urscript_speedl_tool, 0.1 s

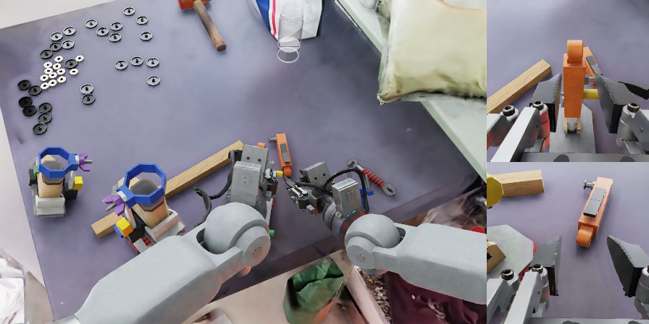R 117 985 605, -39 50 77, 90 2 44, 43. L 33 854 557, 16 55 82, 98 0 -19, 33. Camera 1030, 0 84 55, 100 0 0

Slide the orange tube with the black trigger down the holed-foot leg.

speedl(in_tool([0.013, 0.014, 0.051, -0.19, -0.01, 0.06]), a=5) # right
rq_move(145) # right
speedl(in_tool([0.000, 0.000, 0.000, 0.00, 0.00, 0.00]), a=5) # left
rq_move(169) # left
